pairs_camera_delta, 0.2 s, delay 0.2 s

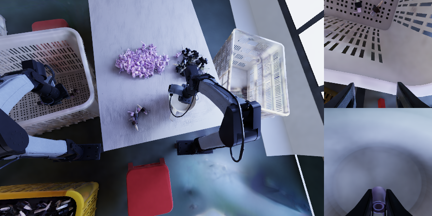R 109 -57 771, -27 24 93, 19 -94 29, 15. L -515 -46 675, -16 22 96, 80 -55 26, 44. Camera 1157, 14 -27 -95

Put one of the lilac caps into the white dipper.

R: position x=+1 y=-2 z=+6 rotation rx=-0.1 ry=-0.3 rz=+0.4 grip=-15 | L: position x=+121 y=+29 z=-52 rotation rx=+0.3 ry=+3.1 rz=-1.1 grip=+1
